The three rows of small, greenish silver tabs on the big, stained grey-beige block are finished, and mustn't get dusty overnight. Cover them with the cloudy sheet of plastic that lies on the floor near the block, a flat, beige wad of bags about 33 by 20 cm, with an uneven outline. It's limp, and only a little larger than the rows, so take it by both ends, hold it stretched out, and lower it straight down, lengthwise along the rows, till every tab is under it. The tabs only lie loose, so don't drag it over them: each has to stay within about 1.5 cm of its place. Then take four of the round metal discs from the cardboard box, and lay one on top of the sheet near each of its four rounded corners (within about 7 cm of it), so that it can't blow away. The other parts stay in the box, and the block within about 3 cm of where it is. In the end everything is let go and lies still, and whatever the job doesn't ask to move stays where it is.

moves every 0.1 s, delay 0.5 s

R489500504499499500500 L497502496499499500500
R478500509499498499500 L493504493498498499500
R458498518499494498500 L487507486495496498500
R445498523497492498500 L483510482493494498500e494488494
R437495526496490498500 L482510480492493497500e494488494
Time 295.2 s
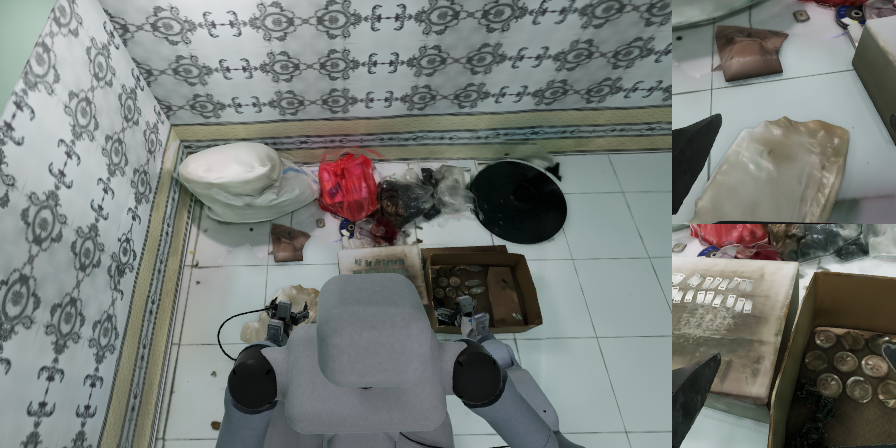C562 R593836358476557579596501528102e625745225 L460836354511558580599501485102e436759209

R435495527496489497500 L482510479490493497500
R434495526496487496460 L480510480489491497460
R434495525496486496460 L480509481489490497460
R434496524496487496460 L480509481489490496460e494495499
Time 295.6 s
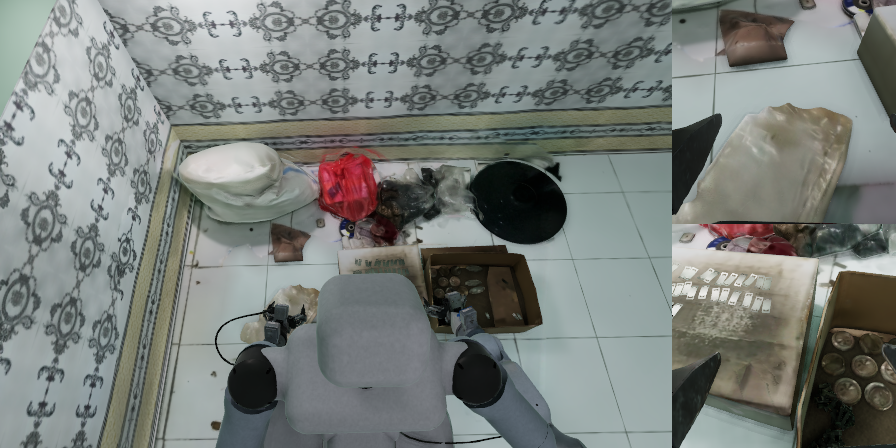C562 R579838363474562574594499534102e626751231 L456839349508563577600497491102e437757207

R432497523495487496460 L480508481488490496460e488496501
R432499520494486496466e528498615 L480509480488491497466
R437500519495484494479 L481509482488490496479
R439504516495484493492 L480511483488489496492e497507505
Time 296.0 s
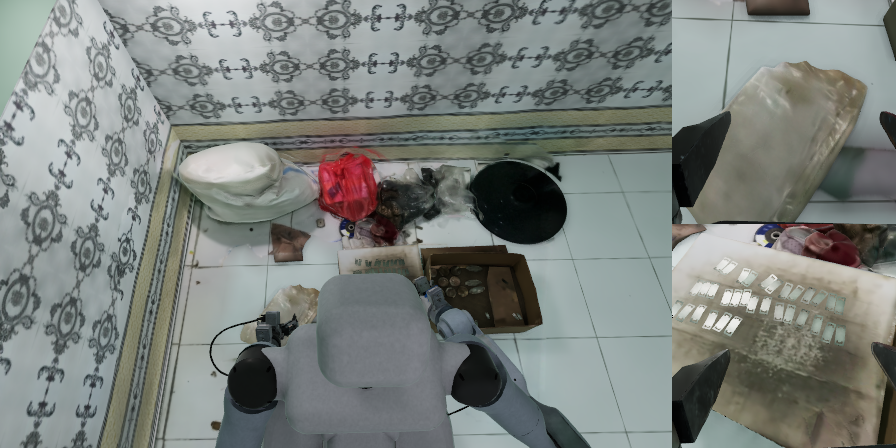C562 R554839371466570563586497550073e627765251 L449844340504575566600491504073e437754206

R437505515496485493500e481474619 L480511485489489497500e478503510
R437505513497487494500 L481515484488491497500
R438505510497488494500 L482517484489491497500
R438508504497490495500e448484570 L482519486490492498500
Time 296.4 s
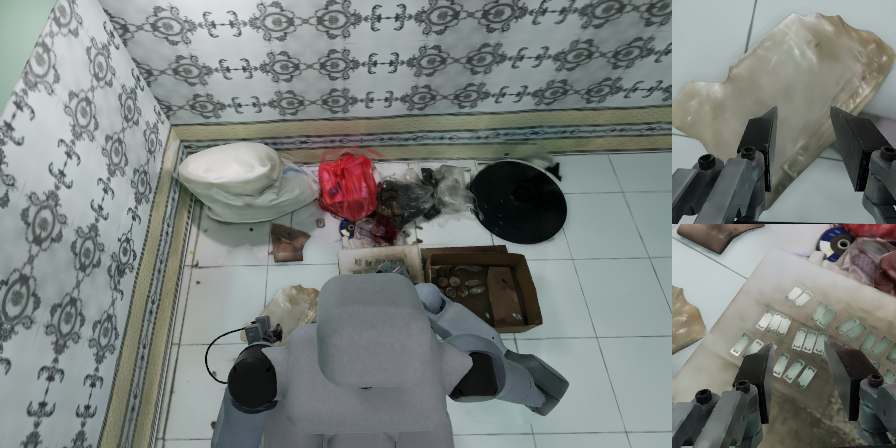C562 R523839378459578547574500567028e626769292 L441850329501587549596486524028e434754207

R440508505498491495500 L484521485490492497500e473501516
R442516502499495497500 L486523487491493498500e477502516
R443522503 L487525488492495498500
R453539498e446511514 L491527490495497498500
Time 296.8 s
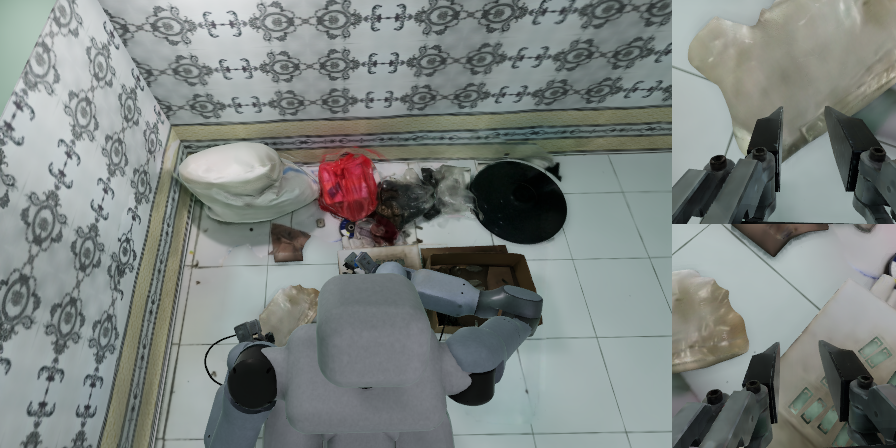C562 R496841380457584533561501579027e614763329 L435856322500594534590485541027e428755211

R461551497e449508510 L490528492e480497512
R480560501 L494528493e474494515
R491561503 L496528492
R502554500 L499523495
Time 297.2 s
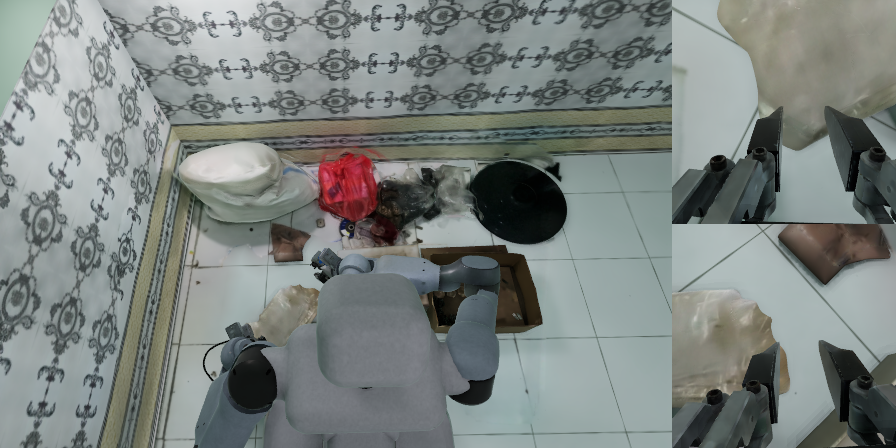C562 R473846380457585530556500583027e595763344 L431864317502597523586487550027e420756215

R504541500 L499518497e481498515
R502528501 L499512500e475493517
R502521500 L499509498
R501511499 L501505498
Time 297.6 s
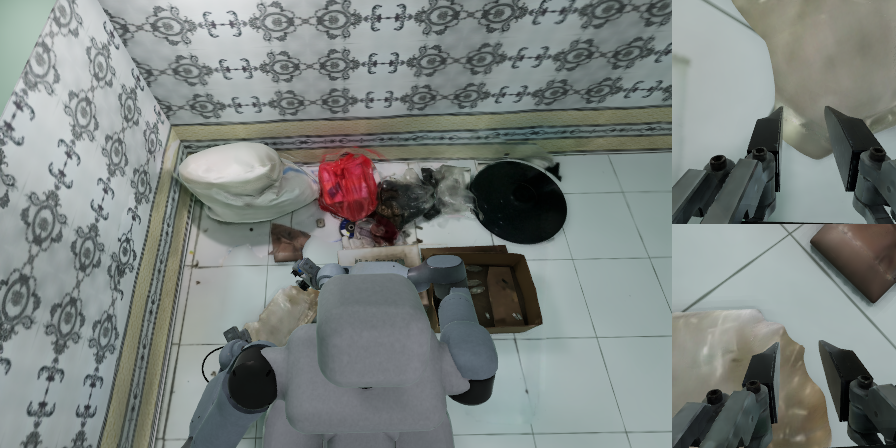C562 R461867379456585530556500583027e578768345 L428875314501598522585487551027e414756220

R501505499 Le495499504
Le495498504
hold
hold
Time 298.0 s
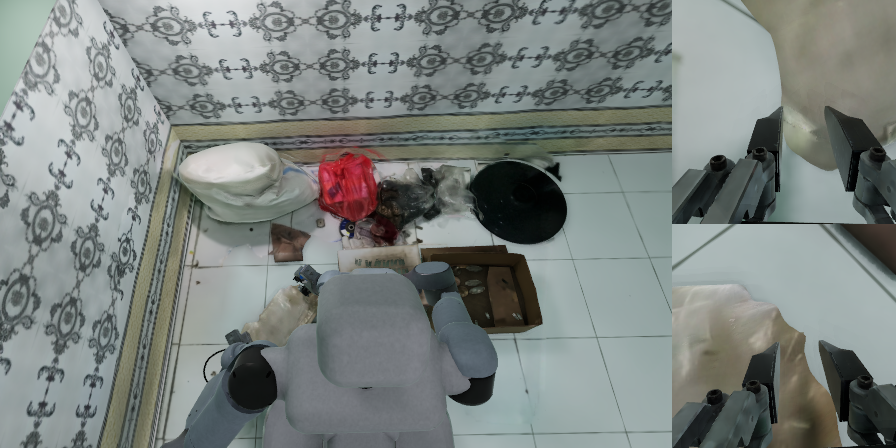C562 R462879380457586529557500582027e573771343 L427881314501598521585488551027e409755224

hold
hold
hold
hold
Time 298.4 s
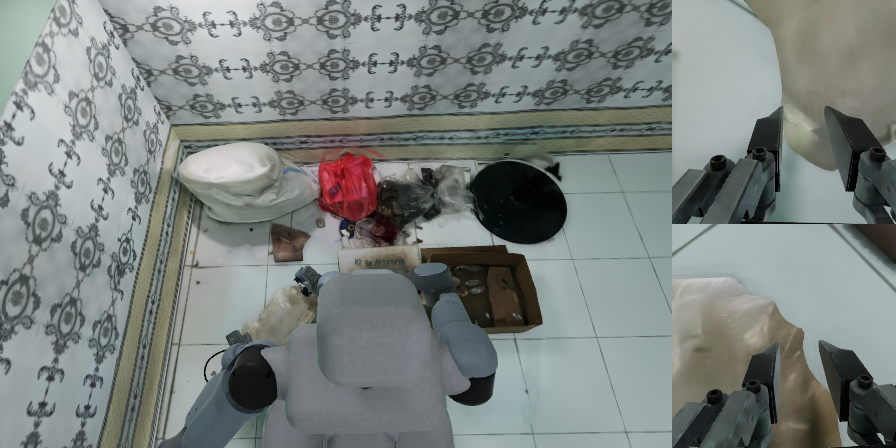C562 R462880380458586530557500582027e572772342 L427881314501598521585488551027e408755225

R499508499 L500508497
R498516497 L499516494499499500500
R500518497 L499518494
R502517499 L500516497e494503510
R502512501 L501512499e491500510
R502510500 L500510498
R502506500500500499473 L501505499500500500474
R503503499500500499474 L501502499500500500474
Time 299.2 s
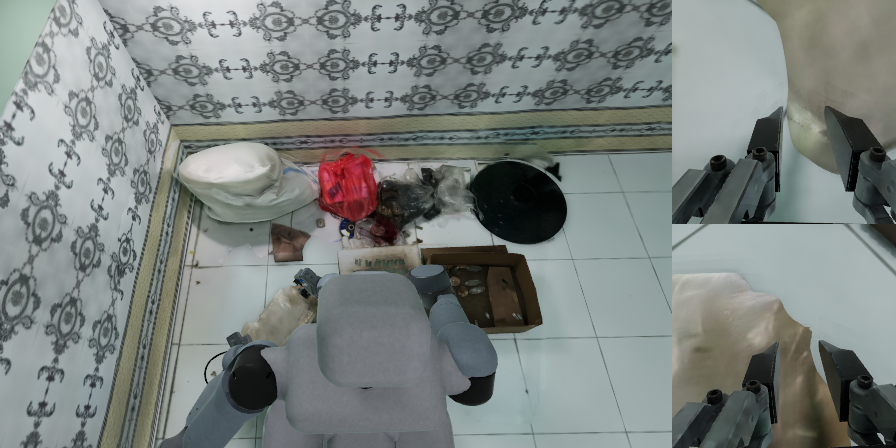C562 R461886378457586529556500583027e569773341 L427886312501598521585488552027e407757227

R504503501500500499485 L500501499500500500485
R504503501500500499492 L500500499500500500492e496498503
R504502501500500499492 L500500499500500500492e496498503
R504502501500501499492 L500500499500500500492
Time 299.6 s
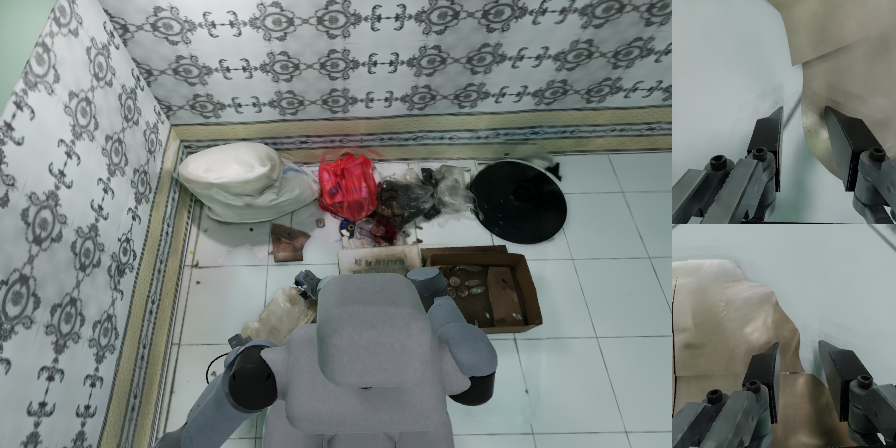C562 R460888378457585529556500583017e567774340 L427889312501598521585488552017e406757229

R503501501
R503501501
R502501501
R502501501
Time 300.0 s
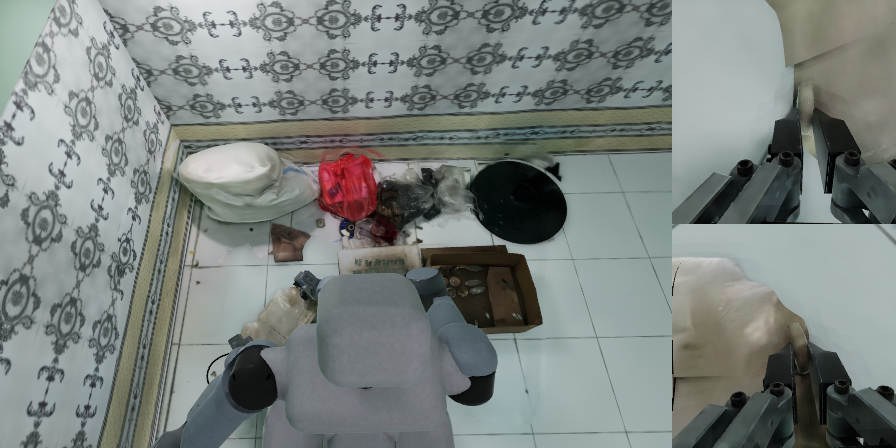C562 R460888378457585529556500583010e567774339 L427889312501598521585488552009e406757229

R502501500
R502501500
R502492500 L500492500
R501484500 L500483500
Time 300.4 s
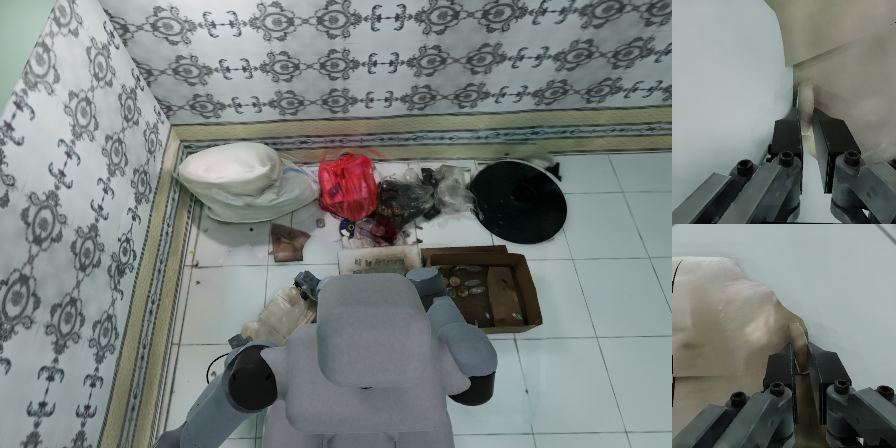C562 R460888378458586530556499583010e567774340 L427889312501598521584488552009e405757229

R498468502 L498469502
R495454503 L498459503
R494442504 L499448504
R495436503 L500441504e481461496
R500433507 L505439507e481463499
R506434509 L509441509501502501492
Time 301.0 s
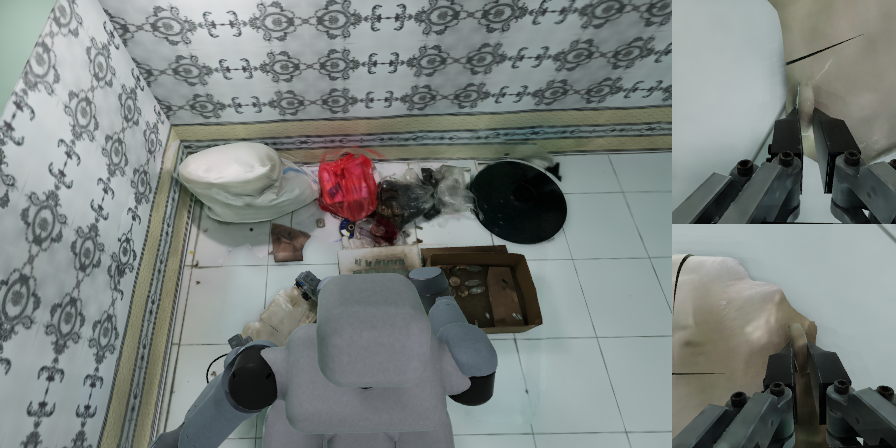C562 R463882377460587529557499582010e572772341 L428881311502598520584488552009e402750227

R521442511501504502492e532472514 L516447515501506500492
R531447512502508502492e536471511 L519453521501509501492
R542458514503509501492 L525464527501510500492e476496534
R547467514502509502492 L529473529501511500492e472501547
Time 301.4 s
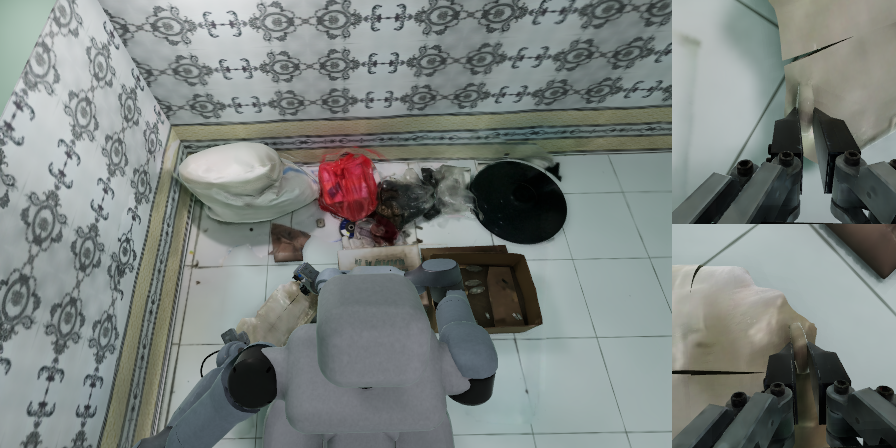C562 R463862377460587528557500582010e580767345 L428861312501598520584488553009e398741226

R552477514501511502492 L531483531501513500492
R554484514501512501492e541477491 L533490533501513500492
R554491512501513501492e538477490 L533496535501513500492
R556494512502513500492 L534500536501514500492e500535550
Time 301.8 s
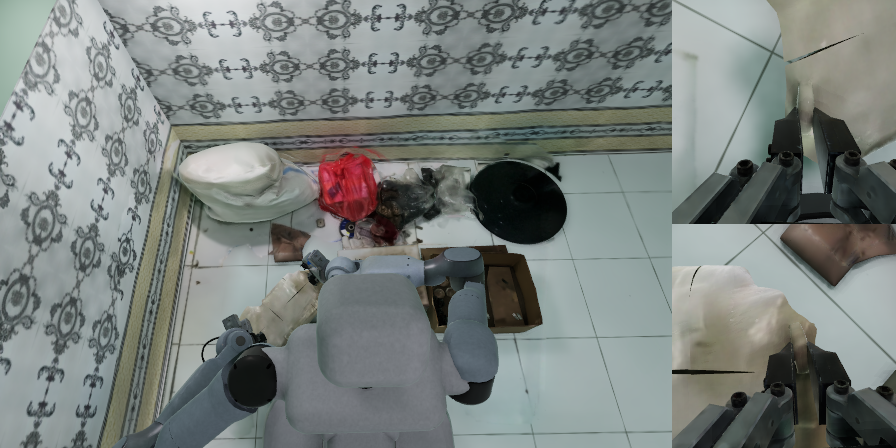C562 R477843381462587533565499576010e594758348 L436843319504598520589488544009e392736232

R557497510502514500492 L535502537500515500492e507539550
R557499509501515500492 L535503538500515500492
R558499509501515500492 L538503540501515499492
R558498509501515501492 L538503541501515500492e518530555
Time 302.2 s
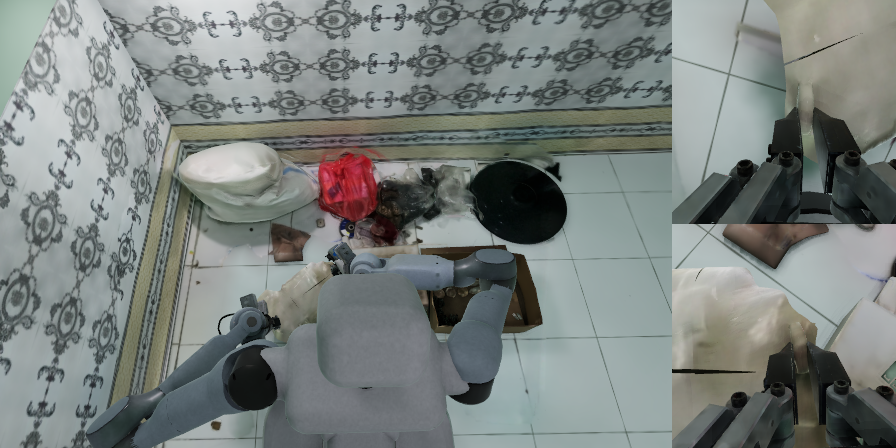C562 R500838386468587538577501564010e612752342 L449838332507598520596488527009e386744251

R558499509501515501492 L539503541500514500492e510510572
R557499509502515501492 L539503542500515501492
R557499510502515500492 L540504543501514501492
R558499510501514500492e521492470 L542504542501514501493
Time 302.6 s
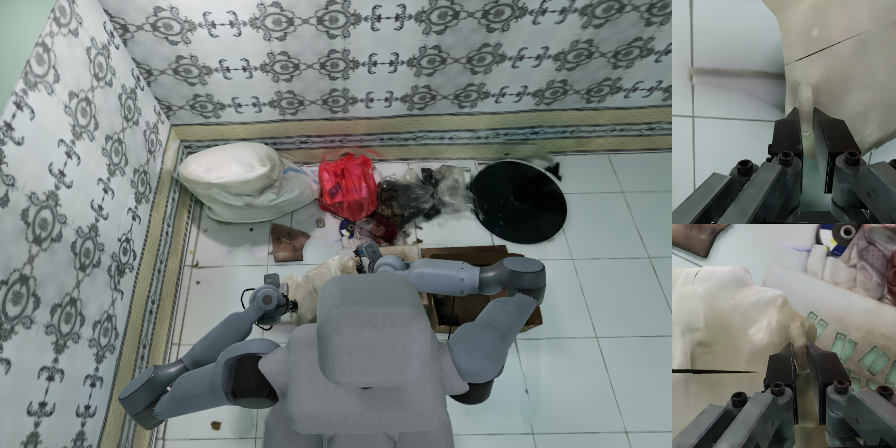C562 R525839389477587544588499547010e626746333 L464839347511598518599488505009e390758272

R550499511501511501492e517493473 L537503536500511501493e519482569
R544500511501509501492 L532502532501509501493
R533499511501506500492 L524503525501506502493
R527499510501505500492 L519502519500504501492e516490532
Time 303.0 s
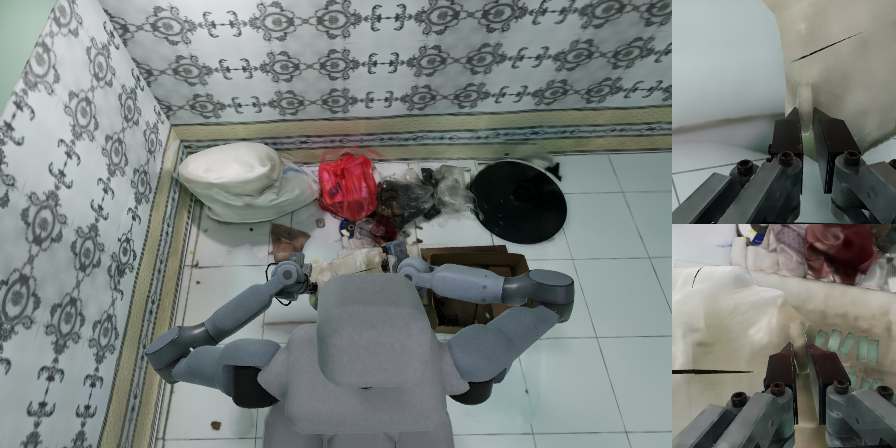C562 R549840392487586549596499527010e637741322 L481840363516598515598487485009e396763298

R519498509501503500492 L514502514500503501492e511487526
R516498508501503500492 L510501512
R509498506 L505501506
R503497505 L500500503e500495505
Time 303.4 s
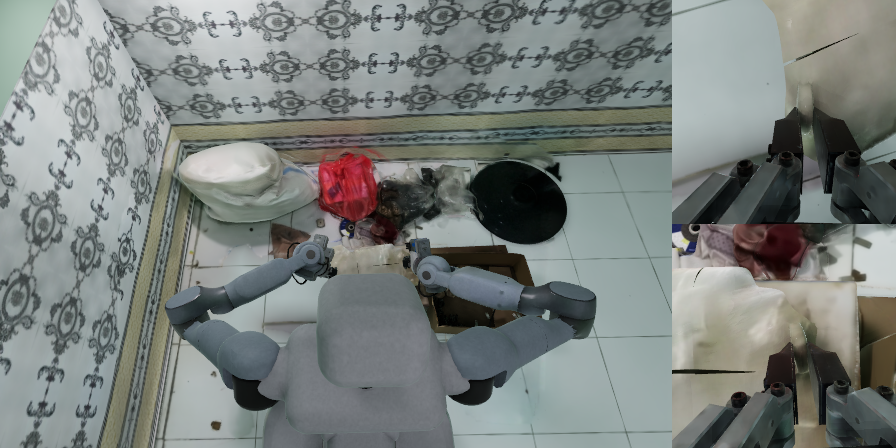C562 R568841395493586550599499514010e643738314 L497841376518598513595487472009e404759321

R501497504 L497500502e498494503
R501497504 L497500502
R501497504 L497500502
R501497504 L498500502
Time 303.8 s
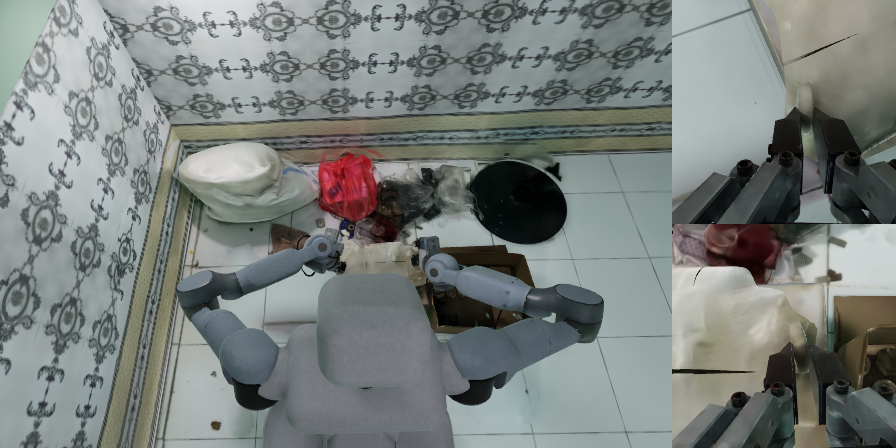C562 R573842396495587550599499511010e644736312 L502842379517598512594487470009e408756328

R501497504 L498500501
R501498503
R501498502
R501499502
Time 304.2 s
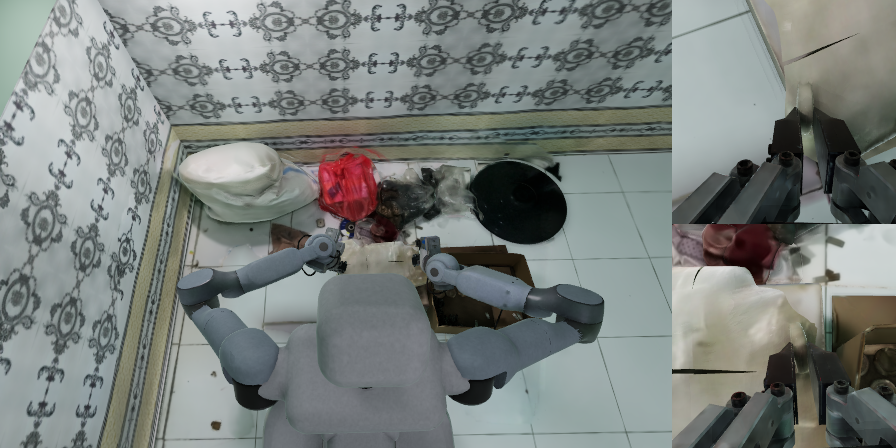C562 R573841396495586550599500511010e644736312 L501842379517598512594487470009e408756329

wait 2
R500506502 L499507501
R500512503 L499513502
R499522501 L499522500e503495507
R500528499 L501528499e504493510
R499529498 L500528499
R499528498 L502527499
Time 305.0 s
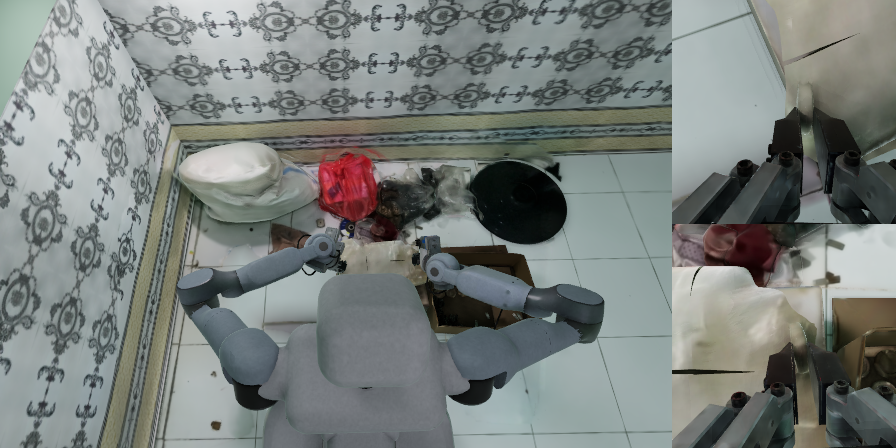C562 R573842398494586551599500511010e643737313 L501843380517598513595487470009e408755330

R499525497 L502523498e506496509
R498521497 L502519497e505491512
R497516497 L501513499
R497513497e496510497 L502511499
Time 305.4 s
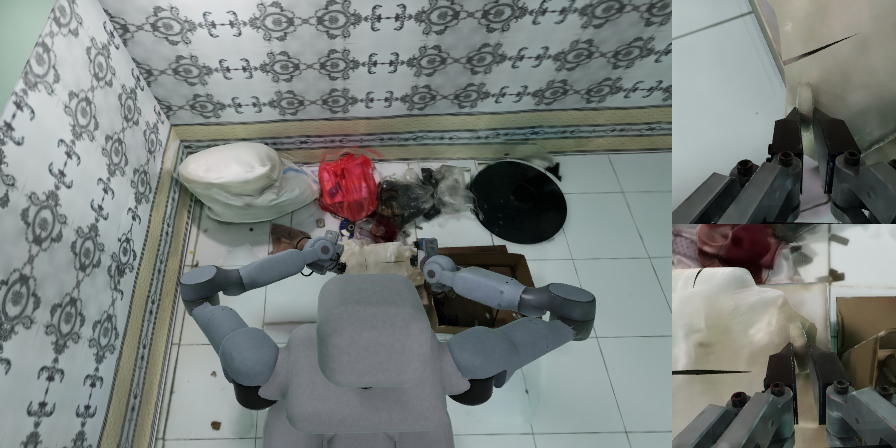C562 R573850398495586551599500510010e642740314 L501851381517598513595488470009e409754332

R498511497e497509497 L502509498e504492509
R498510497 L502508498e504489511
R498506498500499500514 L500504499500501500514
R498503498500499500512 L501502499500501500512
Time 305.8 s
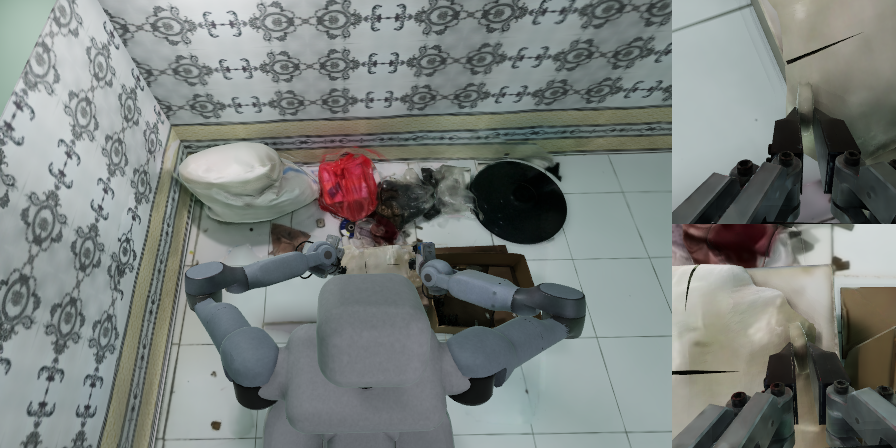C562 R573858398495586551599499510010e639744316 L501859381517598513595488470009e412753335

R498503497499500500509 L501501499500501500509e502493506
R495502496 L503499499e502493506
R494502496 L503499500
R494502496 L505499498
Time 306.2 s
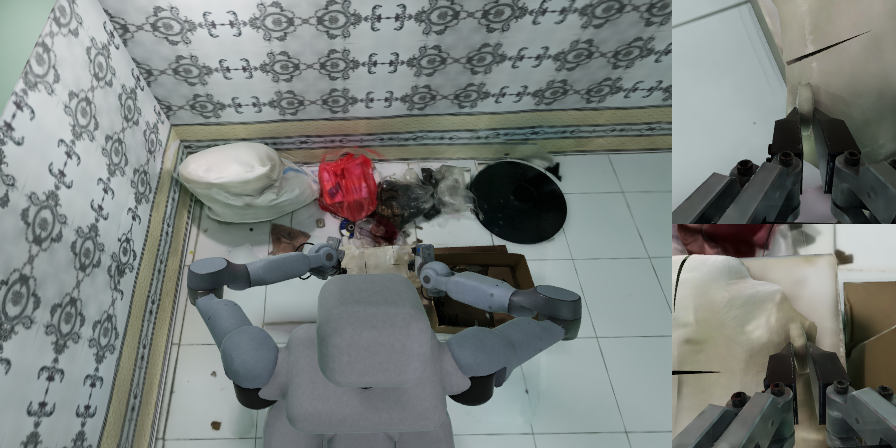C562 R573860399495586552599499510011e639746315 L501862381517598513595487470011e413751337

R495502497 L504499499
R495501497 L504499500
R496501498 L503499500
R497501498
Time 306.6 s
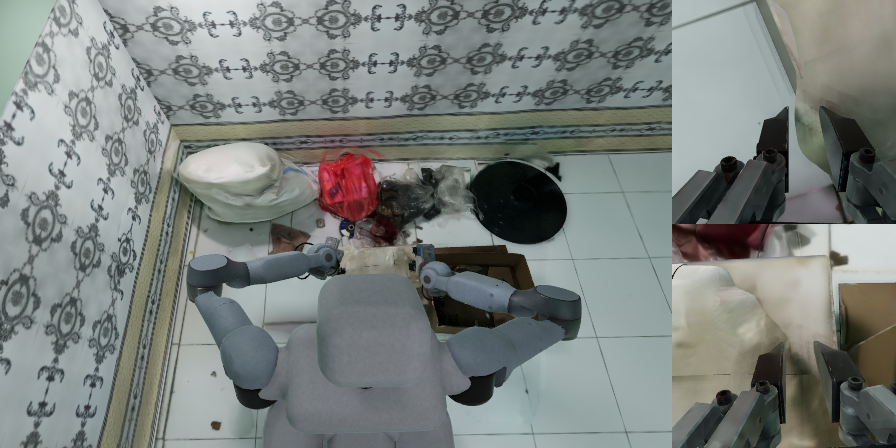C562 R574861399496586551600498510020e638746315 L500862381516598513595488470020e413749338

R498500499
hold
hold
hold
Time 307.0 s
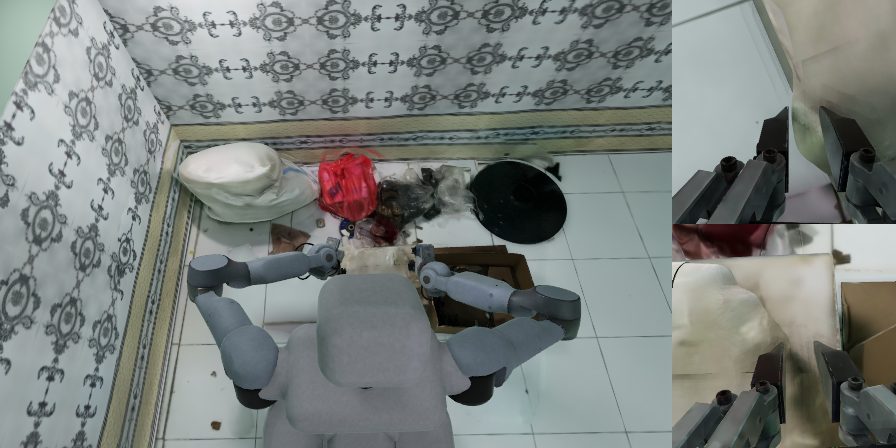C562 R573861398496586551599499510020e638747315 L501862380517598513594488469020e413749338

hold
R501490500 L500489500
R502479499 L500478500
R514466498499494499500 L493462500
R525458498498489499500 L487452498e479470499
R543467495496484497500 L472455492505496501500e468469487
R552480490494480496500 L459463485507493502500
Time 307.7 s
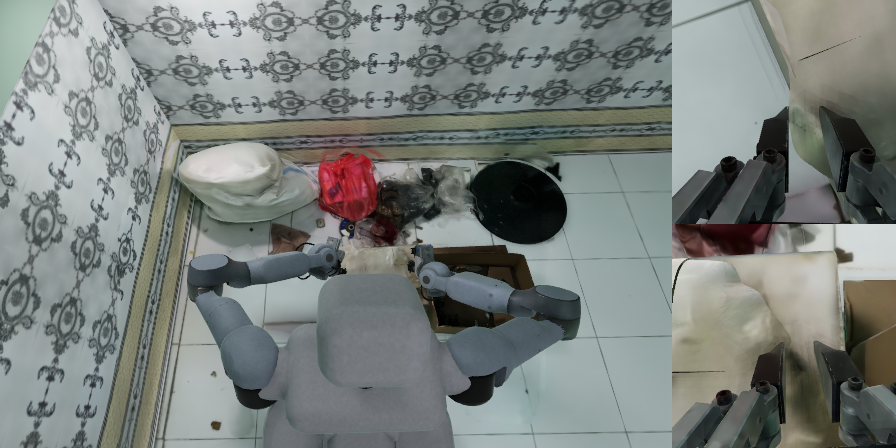C562 R572861397495586550599499511020e640744314 L502861380517598512594487469020e412748338

R560499486493479496534 L450480474507491502540
R562511487492478495534 L448489474509489502540
R552531489492480495523 L446495469508489503540
R542544495494483495507 L446496468508489503540
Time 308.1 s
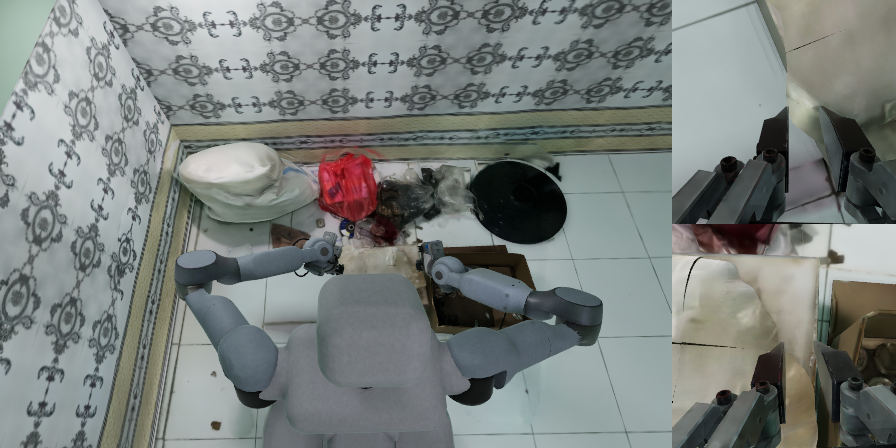C562 R580848393488589544596499527020e646735309 L496844379516597516595489472020e403740334

R525551497496489496500 L450496472508490503540e473489447
R515550500498495498500 L452497472506491503527e477487449
R508542498 L463497479504493501512
R508533498e490521507 L471497485503495501500
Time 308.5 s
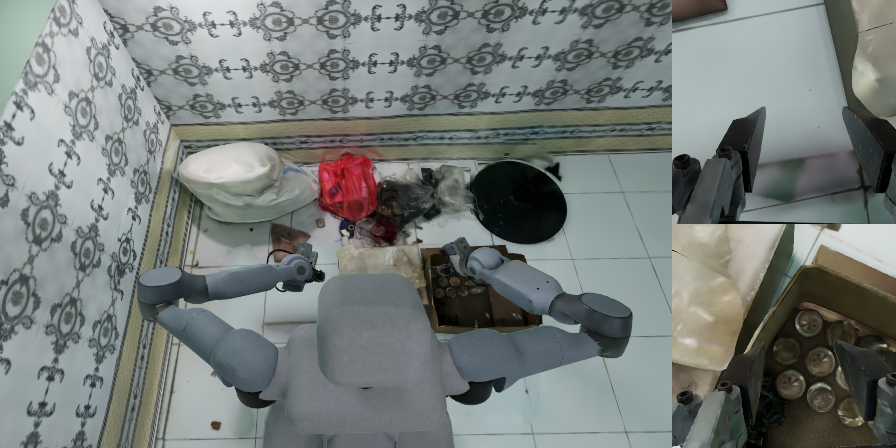C562 R602855386480594526579500561053e649728305 L471838369507594532599496489068e387732315

R507522500e493516503 L480498489502497501500
R504516501 L484499491
R504508502 L491499496
R503503502 L495500498
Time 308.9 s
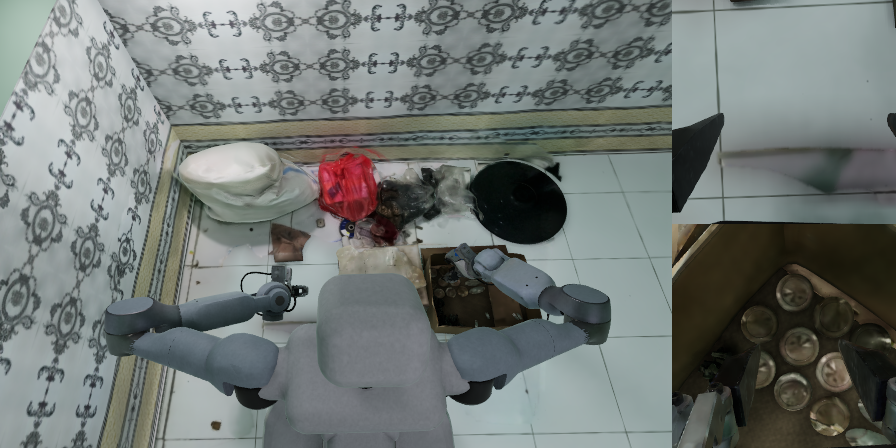C562 R605872386480595522574500567054e645734311 L454836361500592540600500500101e379727300

R503500502
R502500502
R502499502
R503499502
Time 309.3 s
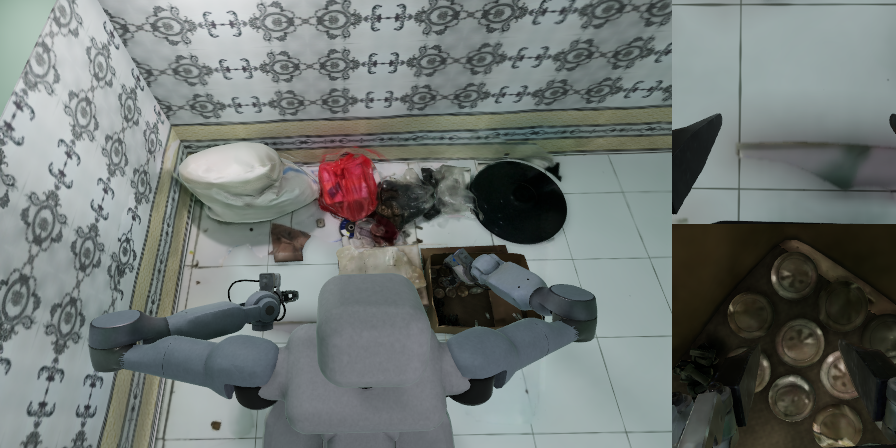C562 R606879385480596522574500567054e643739313 L448836358499591542600500503101e377723293

R502499501
R502500501
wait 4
R500507499500501500500
R501514497500503499500
R500518496499503499500
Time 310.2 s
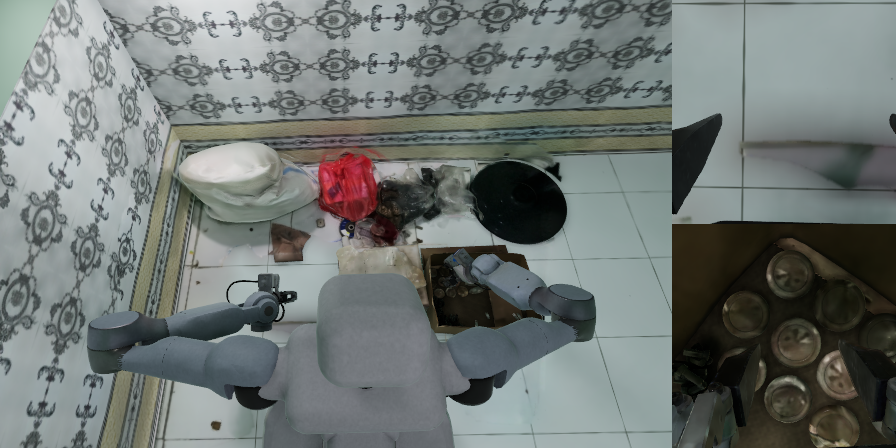C562 R607879386481596522574500567054e643739313 L448836357499591542600500502101e376723292

R499518497499502500500
R500514499
R501512499
R500509500
R500508499
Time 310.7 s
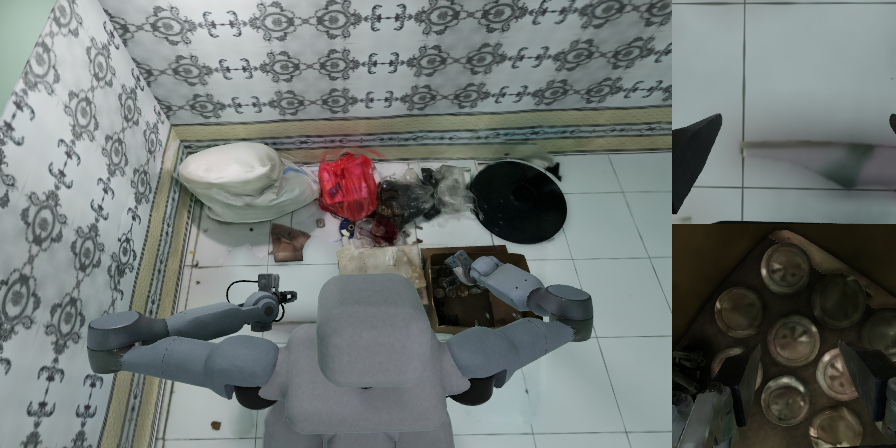C562 R607883385482596522576499565054e641741314 L448836357499591542600500502101e376723292

R500504499500500500460
R499502499500500500460
R499501499500500500460
R499501499499500500460
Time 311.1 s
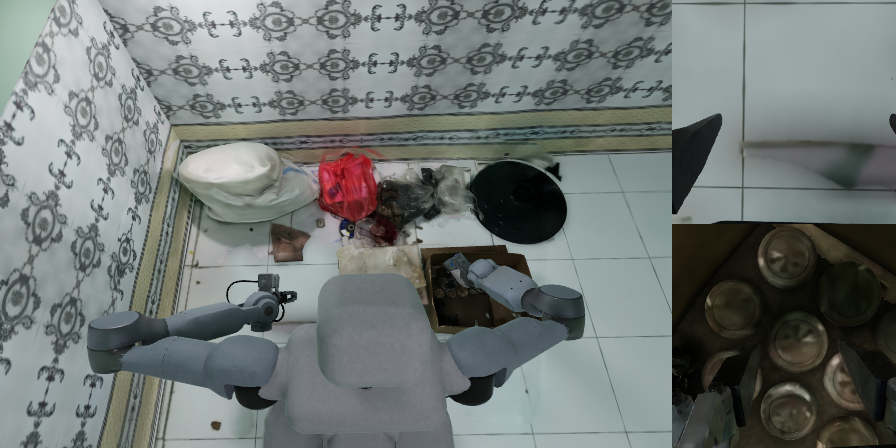C562 R607888385482596523577499564054e640744315 L448836357499591542600500502101e376723292

R499501499499500501460
R499501499
hold
hold
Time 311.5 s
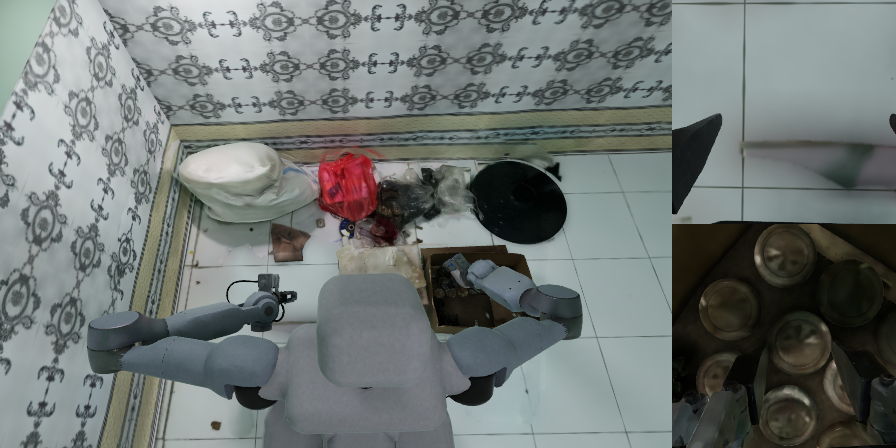C562 R608889386482596523577499564043e639745315 L448836357499591542600500502101e376723292

hold
hold
R499490499
R499480499
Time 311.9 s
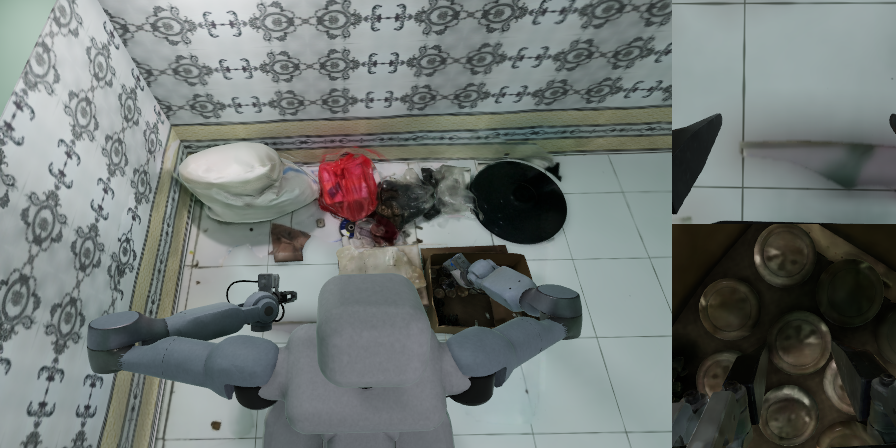C562 R608889386482596522577499564043e640744315 L448836357499591542600500502101e376723292

R499459501501501500490
R500444504501503500490
R495434506502506501490
R491431507502508501490
R476436502501509502490
R463441500502511502490
R445461494502510502490
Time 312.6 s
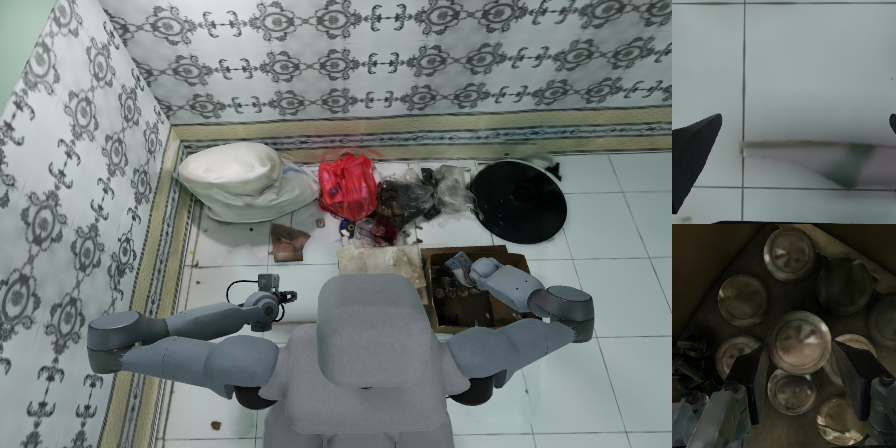C562 R609873383484596522579499561043e645736309 L448836357499591542600500502101e376723292

R435478491502509501490
R433497487500507502490
R438507488500505502490
R459516492
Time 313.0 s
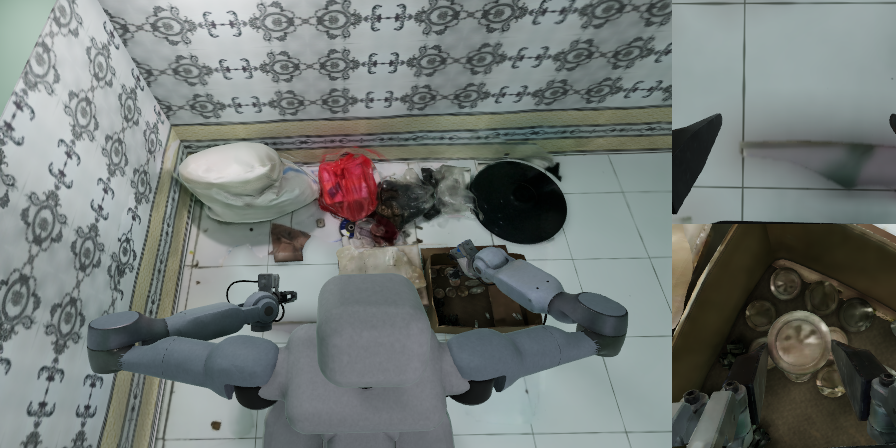C562 R600850383488596525588499547043e649729304 L448836357499591542600500502101e376723292

R473521495
R491521498
R498518499e495502511
R501513500e497497511
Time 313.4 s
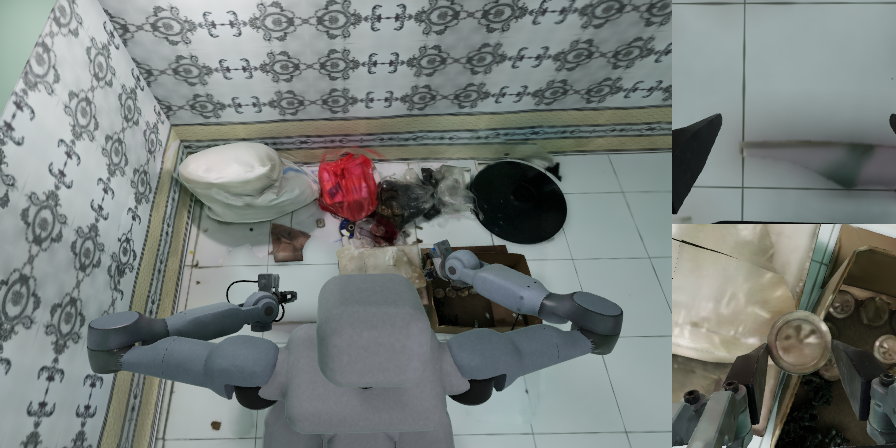C562 R579848379491596527593498537043e647732306 L448836357499591542600500502101e376723292

R501509502
R501504503500500500514
R501501502500500500510
R501500502501500500507
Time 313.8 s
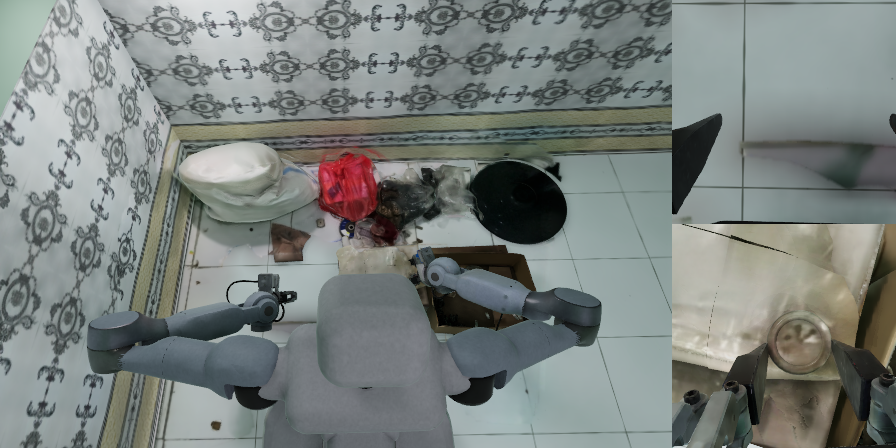C562 R571856377490596527593500537043e644738311 L448836357499591542600500502101e376723292

R500499503e500495505
R500499502e500495505
R500498503
R500499502
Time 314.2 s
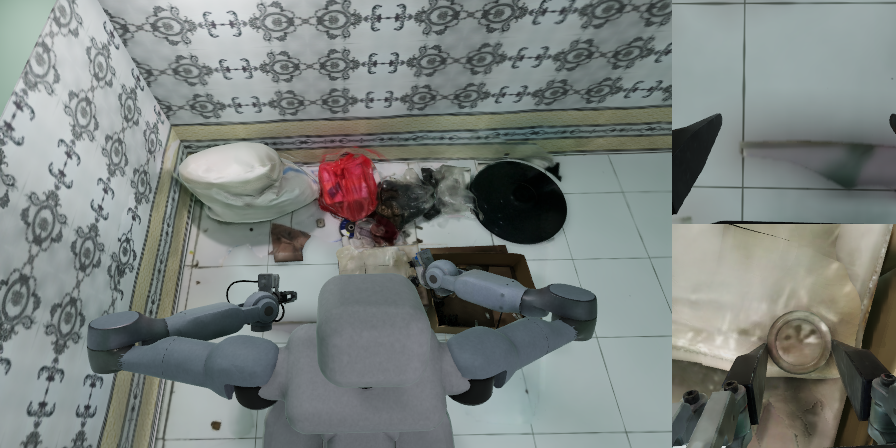C562 R571859377490596527593500537050e643738314 L448836357499591542600500502101e376723292

hold
hold
hold
R503488501
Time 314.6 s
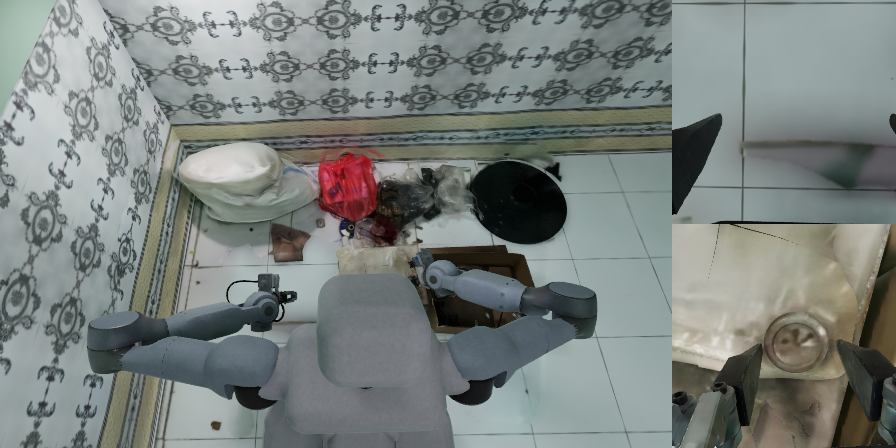C562 R571859378490596527593499537051e643737315 L448836357499591542600500502101e376723292

R504477501
R521469505500503500500
R537467508500506500500
R555478511501510500500
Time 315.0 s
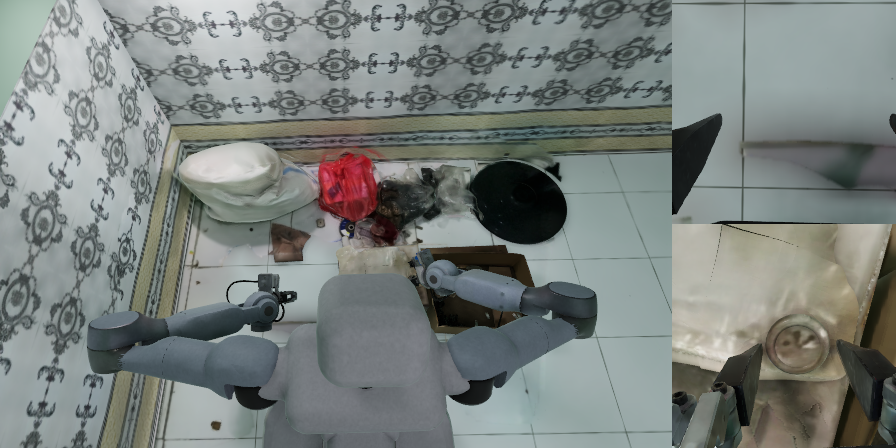C562 R571859378490596527593499537051e643736314 L448836357499591542600500502101e376723292

R559490511501512500500
R566502511500514499500
R566506512501514500500
R559523510501513499500
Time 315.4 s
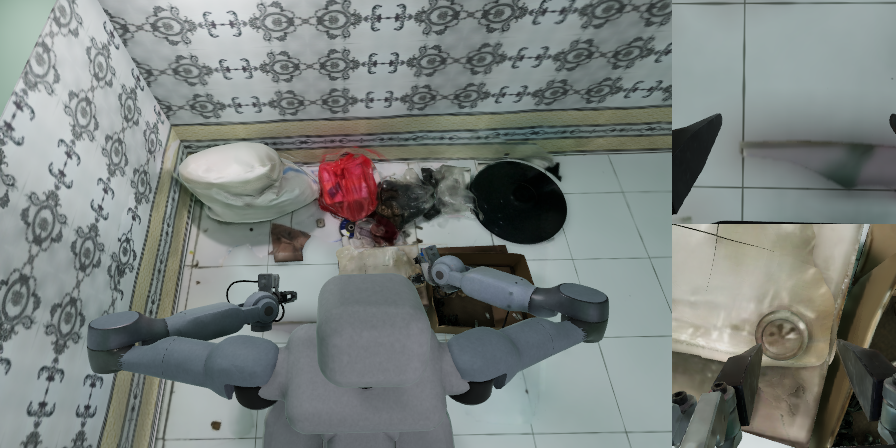C562 R580848379491596527594499533051e647731309 L448836357499591542600500502101e376723292

R553540506500512499500
R531554500498508500500
R519559497498505499500
R506550496
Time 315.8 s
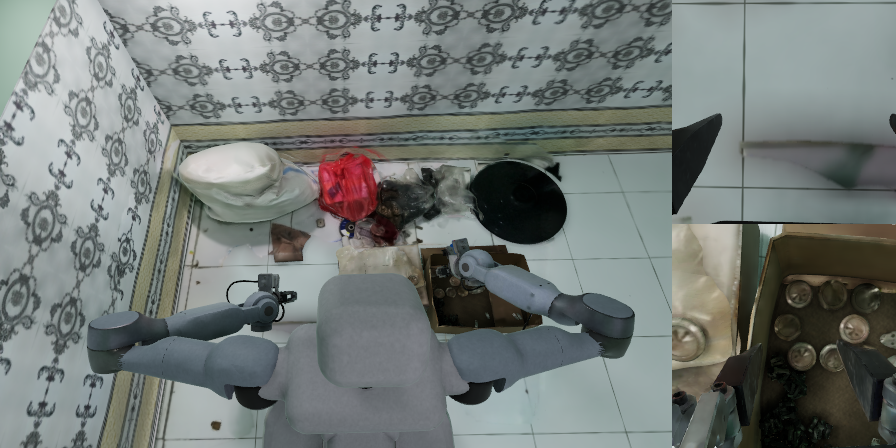C562 R607848385496595530599500514051e650726303 L448836357499591542600500502101e376723292

R506539495
R505527497
R503521497
R502511497
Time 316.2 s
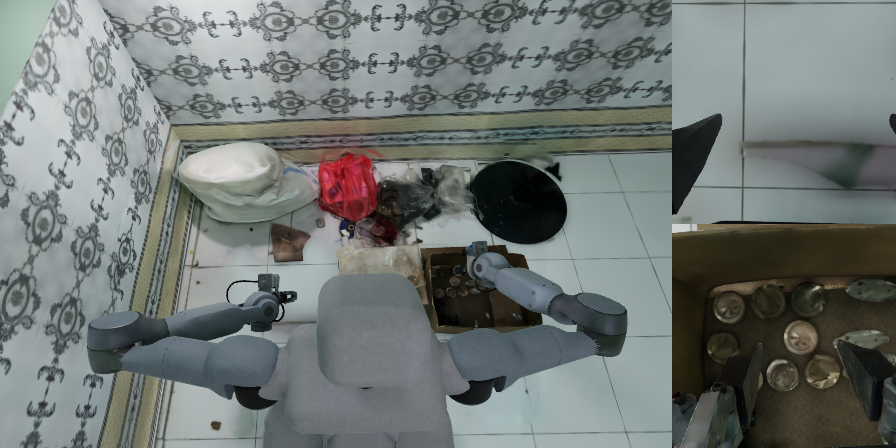C562 R617865387499595530600500504051e648730305 L448836357499591542600500502101e376723292

R501505497
R501502498
R501502498
R500501498
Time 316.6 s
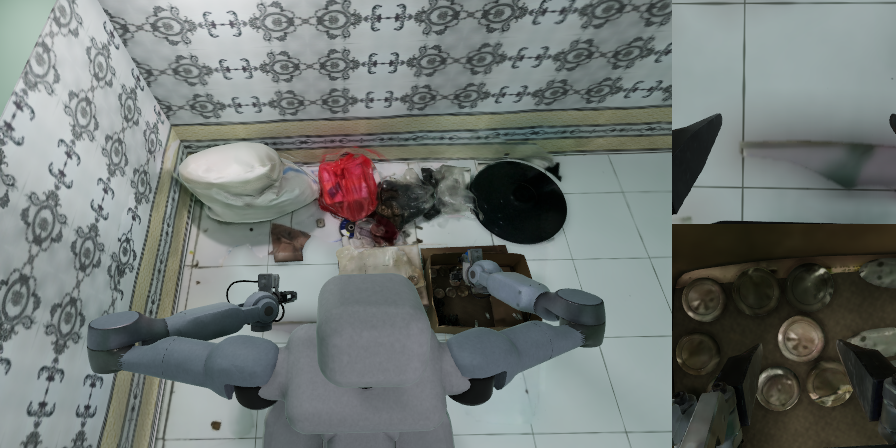C562 R618877386499596529600500503051e645736309 L448836357499591542600500502101e376723292

R500501498
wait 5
R499508501
R499515501
R499519500
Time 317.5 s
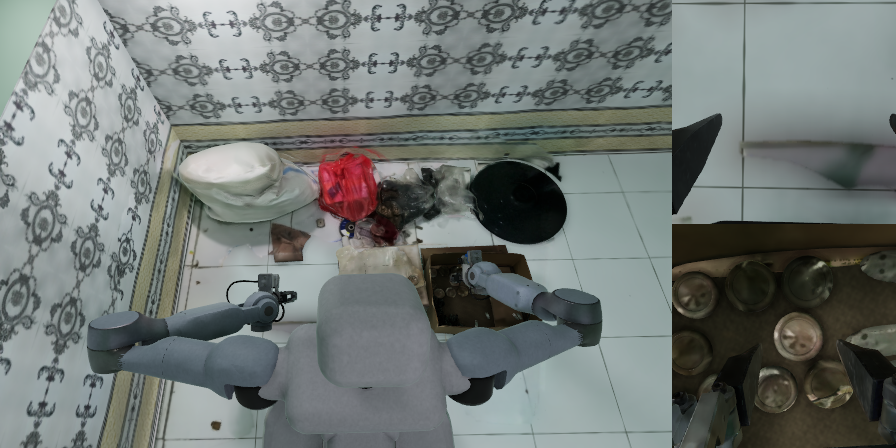C562 R619878386500596529600499503051e644738310 L448836357499591542600500502101e376723292

R502518500
R502515500
R502512500
R502509500
R501507500
R501504500500500500460
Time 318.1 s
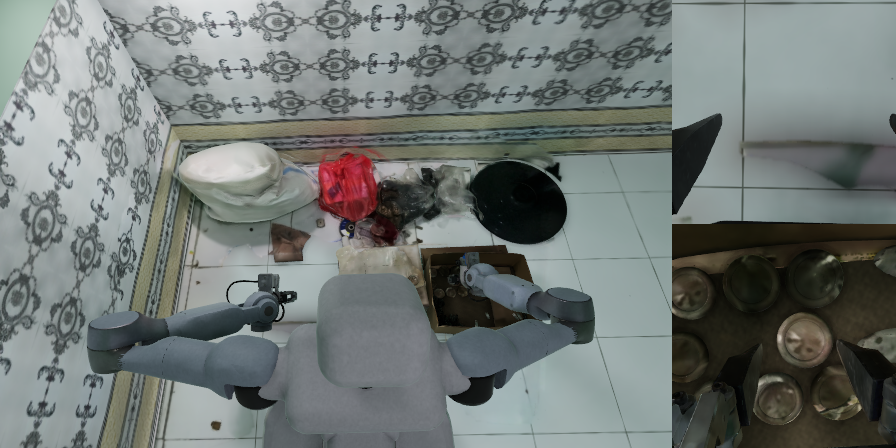C562 R618885386499596529600500503051e642741312 L448836357499591542600500502101e376723292

R500501500500500500460
R501499499500500500460
R501498500500500500460
R501499500500500500460
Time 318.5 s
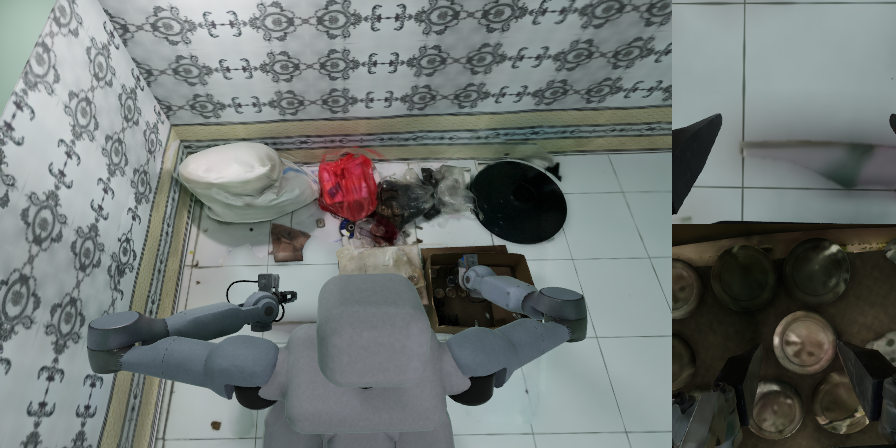C562 R618889386500596529600500503047e640744313 L448836357499591542600500502101e376723292

hold
hold
hold
hold
